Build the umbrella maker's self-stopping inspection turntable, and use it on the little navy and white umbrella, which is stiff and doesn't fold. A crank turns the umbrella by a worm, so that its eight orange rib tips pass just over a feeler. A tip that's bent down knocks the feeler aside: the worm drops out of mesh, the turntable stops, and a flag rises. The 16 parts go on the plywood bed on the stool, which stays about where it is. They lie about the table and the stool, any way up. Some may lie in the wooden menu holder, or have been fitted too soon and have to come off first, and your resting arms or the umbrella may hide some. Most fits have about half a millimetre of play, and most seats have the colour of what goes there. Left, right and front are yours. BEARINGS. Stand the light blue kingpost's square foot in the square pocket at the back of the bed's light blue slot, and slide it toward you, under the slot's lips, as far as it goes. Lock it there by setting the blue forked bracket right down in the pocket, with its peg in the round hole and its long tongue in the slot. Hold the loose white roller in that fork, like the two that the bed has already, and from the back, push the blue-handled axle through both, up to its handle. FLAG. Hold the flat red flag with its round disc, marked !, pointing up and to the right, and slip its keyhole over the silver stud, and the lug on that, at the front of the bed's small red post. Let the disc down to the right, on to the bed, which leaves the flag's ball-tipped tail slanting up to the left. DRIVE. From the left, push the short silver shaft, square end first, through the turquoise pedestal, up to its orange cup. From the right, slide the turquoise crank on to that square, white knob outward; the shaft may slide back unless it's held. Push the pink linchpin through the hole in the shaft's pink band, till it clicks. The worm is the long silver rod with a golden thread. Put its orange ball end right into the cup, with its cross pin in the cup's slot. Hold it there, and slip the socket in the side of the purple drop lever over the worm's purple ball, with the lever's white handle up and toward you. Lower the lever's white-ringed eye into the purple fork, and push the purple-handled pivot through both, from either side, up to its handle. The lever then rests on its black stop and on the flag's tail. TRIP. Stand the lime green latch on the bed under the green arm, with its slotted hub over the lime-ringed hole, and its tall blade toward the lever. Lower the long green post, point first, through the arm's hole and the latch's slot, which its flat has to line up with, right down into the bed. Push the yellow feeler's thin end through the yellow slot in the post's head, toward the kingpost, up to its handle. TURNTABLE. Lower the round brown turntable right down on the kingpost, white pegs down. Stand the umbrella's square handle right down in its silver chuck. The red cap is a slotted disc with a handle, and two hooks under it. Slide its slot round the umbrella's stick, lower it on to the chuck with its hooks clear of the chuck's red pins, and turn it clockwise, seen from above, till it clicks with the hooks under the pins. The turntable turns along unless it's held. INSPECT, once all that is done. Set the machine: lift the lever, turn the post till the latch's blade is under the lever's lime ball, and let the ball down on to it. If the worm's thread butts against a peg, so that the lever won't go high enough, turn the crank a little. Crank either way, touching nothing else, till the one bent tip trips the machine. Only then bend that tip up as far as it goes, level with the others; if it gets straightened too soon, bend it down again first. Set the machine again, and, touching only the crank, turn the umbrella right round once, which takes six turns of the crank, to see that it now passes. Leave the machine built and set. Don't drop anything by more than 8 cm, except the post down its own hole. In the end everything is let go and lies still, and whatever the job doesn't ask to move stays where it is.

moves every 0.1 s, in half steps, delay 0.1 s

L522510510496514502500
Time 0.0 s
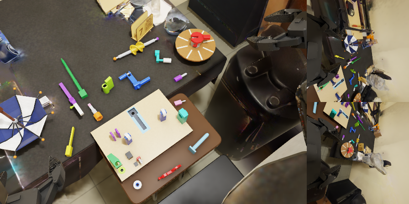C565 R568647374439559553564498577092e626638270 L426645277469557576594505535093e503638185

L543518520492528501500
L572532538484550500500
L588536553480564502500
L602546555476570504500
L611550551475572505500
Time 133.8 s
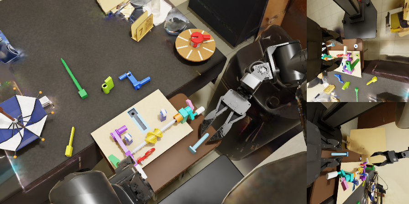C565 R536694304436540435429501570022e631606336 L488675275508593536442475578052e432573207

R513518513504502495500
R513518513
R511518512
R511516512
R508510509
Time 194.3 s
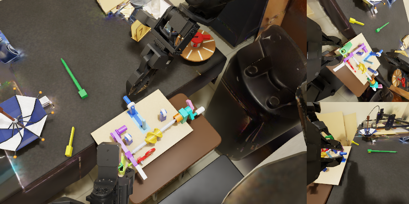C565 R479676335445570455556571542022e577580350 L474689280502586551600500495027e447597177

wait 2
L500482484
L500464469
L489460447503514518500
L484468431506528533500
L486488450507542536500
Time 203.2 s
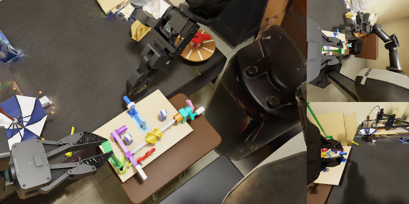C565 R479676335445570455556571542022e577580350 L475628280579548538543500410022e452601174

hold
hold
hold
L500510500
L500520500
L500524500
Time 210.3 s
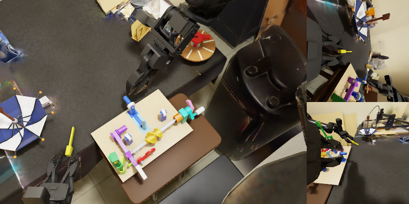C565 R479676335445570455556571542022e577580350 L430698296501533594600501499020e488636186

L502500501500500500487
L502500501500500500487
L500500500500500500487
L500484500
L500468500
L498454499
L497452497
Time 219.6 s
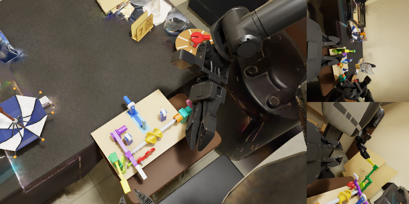C565 R523656285476517404446579528022e601586353 L483653260459528587591502542023e525581141

L500502497498498499486
Le491498498
Le490500497
hold
hold
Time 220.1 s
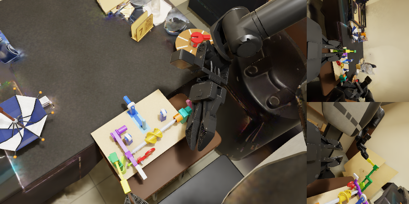C565 R523656285476517404446579528022e601586353 L483653259459528587590502543004e525580140

hold
L494500511
L488496521
L486490530
L485490531
L491492521
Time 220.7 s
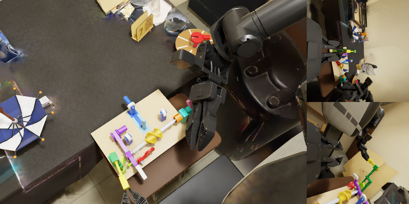C565 R523656285476517404446579528022e601586353 L482654262459530586590502543004e524582141

L495492509
hold
hold
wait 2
L493498515
L487500526
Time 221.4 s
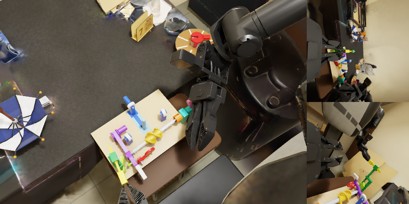C565 R523656285476517404446579528022e601586353 L481653264459529586590502543004e524584141

L484496533
L486496533
L492496519
L497498507
L499498504
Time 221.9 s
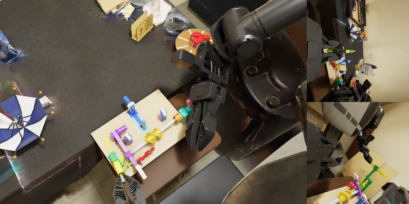C565 R523656285476517404446579528022e601586353 L478653270459529586590502543004e523590142

L500498503
hold
hold
R523490503508502499500 L508498483
R545480505517506498500 L515498466
R561480536538516500500 L517502460
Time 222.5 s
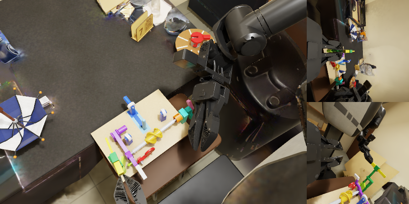C565 R526655285475521405447578531022e607583352 L479652268458528587590501543004e523588142

R569484561557524503500 L519508461
R561484578561532511500 L512506476
R551486577556538517500 L503506490
R547494579548542521500
R541496580541544526500
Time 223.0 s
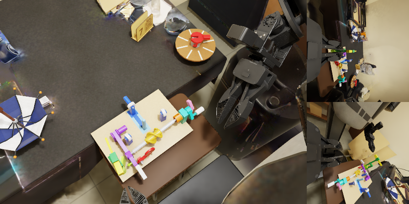C565 R542654303450558435457549576022e644570339 L482652263459529587590501543004e524582141

R541502592533550529513
R542506604529554534513
R547518610520554532510
R549524611510550532500
R548532621503542531500
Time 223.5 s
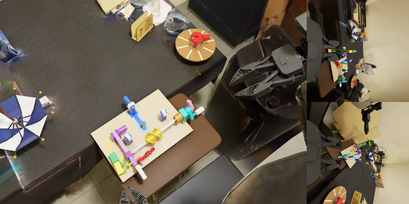C565 R551654329415549481487515598034e670576307 L482652262459529586590502543004e524582141

R546536625500536528500e489548504
R537538620499526520500e479554526
R526530611498516519500
R516524601501508514500
R514526588504504508500
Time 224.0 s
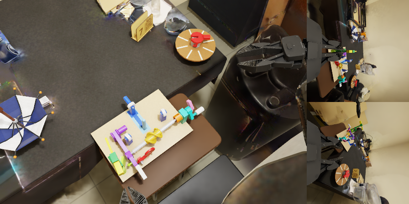C565 R560661358404529503507515599034e666588310 L482653262459529586590502543004e524582141

R504522591508500506500
R502524599511500506500
R490526605515498504500
R483534607517496501500
R464532592517496498500
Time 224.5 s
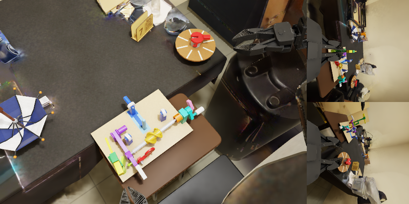C565 R561669379403526502504508600034e654607313 L482653262459529586590502543004e524582141

R451530573514498499500
R449520541507498501500e427544523
R454514522
R476504511
R492500507
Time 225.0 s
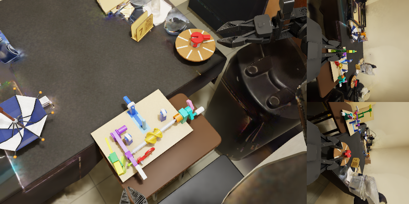C565 R551676391404527501501500600034e637619320 L482653262459529586590502543004e524582141

hold
hold
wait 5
R480504499
R457508499503498500500
R452508499
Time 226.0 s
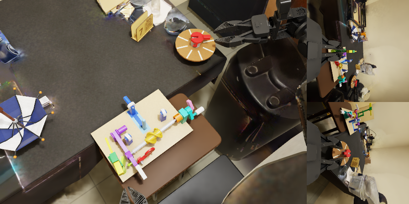C565 R548677391404527501501500600034e635620320 L482653262459529586590502543004e524582141

R456508503
R476506504500502500466
R493500502499500502466
R502498501500500500475
R500500503500502500488
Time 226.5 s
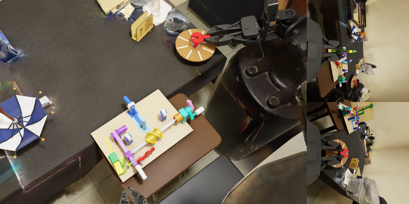C565 R541678391404527501501499600013e630622321 L482653262459529586590502543004e524582141

R499500502500500500488
R502498501500500500488
R500490500
R502482501
R500474503
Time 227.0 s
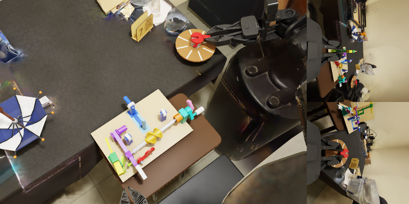C565 R541678391404527501501500600013e631622321 L482653262459529586590502543004e524582141

R498466506
R498474506
R499484504
R499490504
R499490507
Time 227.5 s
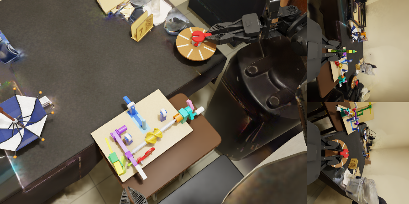C565 R541675391404528500500500600013e634620321 L482653262459529586590502543004e524582141

R499490507
R499488507
R496488505
R497492503
R500496503
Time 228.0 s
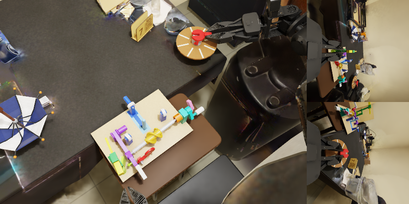C565 R541674391404527501501500600013e635620321 L482653262459529586590502543004e524582141

hold
hold
hold
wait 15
R489494473502500501490
R476486447504498501490
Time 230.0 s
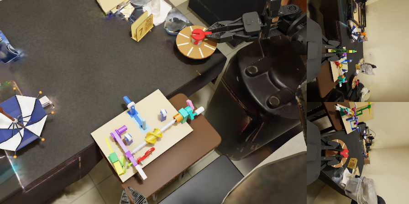C565 R541673391404526502501499600013e636620320 L482653262459529586590502543004e524582141

R462482413504496501490
R454478401506496502490
R450476393503494503490
R449474394502496501490
R451472396e532494464
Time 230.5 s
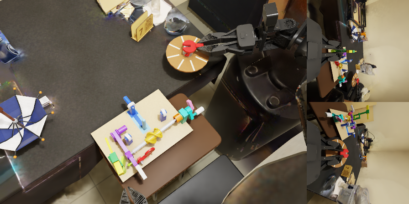C565 R530667372403524502500494600013e646617313 L482653262459529586590502543004e524582141

R449470394e525498463
R448466399
R445464399
R445466396
R446468395497500500490
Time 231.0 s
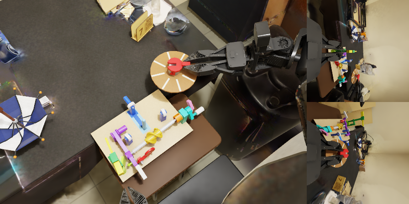C565 R517659348403525502501493600013e651615307 L482653262459529586590502543004e524582141

R445466396e496520466
R443464395496502502490e489530463
R441460401494504501490
R441458398494504501490
R444466411495502503490
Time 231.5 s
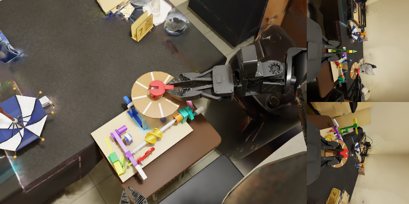C565 R504652325404527505504496600013e650620301 L482653262459529586590502543004e524582141

R448478422493502502490
R470508458e472530467
R485518480e486518473
R498522496
R499510494
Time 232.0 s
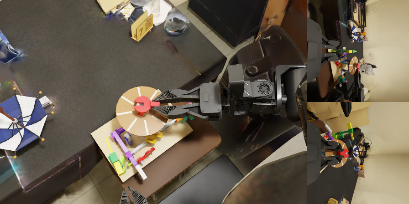C565 R496651314404526506506499600013e644627295 L482653262459529586590502543004e524582141

R498496493
R498496493
R498496493
R499498494
R500498497
hold
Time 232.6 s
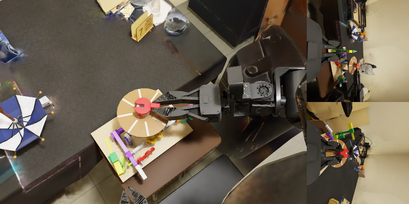C565 R496652313404526506506500600013e644627295 L482653262459529586590502543004e524582141

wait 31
R498508499
R498514499498498499490
R500518500
R499514504
R499512502
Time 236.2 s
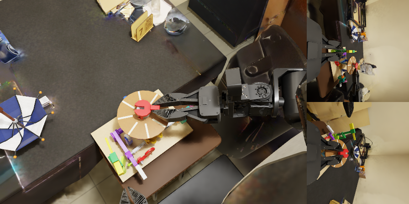C565 R496654313404527505505500600013e643627294 L482653262459529586590502543004e524582141

R499512502
R499512502
R500514503
R499508502
hold
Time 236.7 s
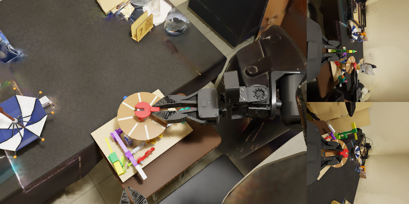C565 R496657313404527505505500600013e643628294 L482653262459529586590502543004e524582141

hold
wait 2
R500512500
R500524500
R500534500500502497490
R500534500
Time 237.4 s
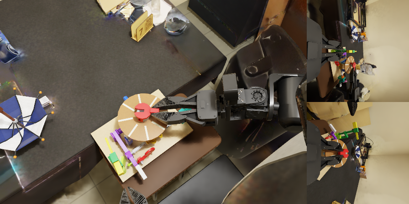C565 R495661313404527505505500600013e642628293 L482653262459529586590502543004e524582141

R500530500
R502530501
R500518500
R500506500
hold
